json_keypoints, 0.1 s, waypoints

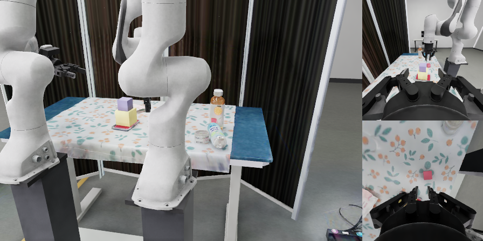R 355 -53 121, 0 -1 -100, -96 -28 0, 28. L 384 287 246, 6 -97 -23, -100 -6 0, 85. Camera -744 -488 519, 90 23 -37, 25 -97 0
{"right": {"points": [355.1, -51.9, 241.1, 378.4, -46.0, 121.0, 332.0, -59.6, 121.1]}, "left": {"points": [376.6, 403.8, 273.5, 331.3, 284.1, 245.5, 436.1, 290.5, 245.5]}}

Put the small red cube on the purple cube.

{"right": {"points": [352.3, -65.1, 232.5, 389.1, -53.7, 112.5, 316.2, -78.0, 112.5]}, "left": {"points": [375.9, 403.7, 274.4, 330.5, 284.1, 246.0, 435.3, 290.6, 245.6]}}
